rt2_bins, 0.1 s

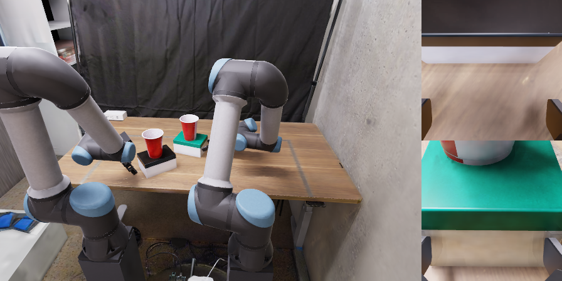R 604 -50 48, 22 79 -57, 96 -27 -1, 85. L 371 282 54, 24 -33 -92, -80 -60 0, 85. Camera -541 -154 757, 86 6 -51, 7 -100 0

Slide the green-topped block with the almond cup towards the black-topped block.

0 132 135 128 129 129 134 0 128 128 128 128 128 128 0
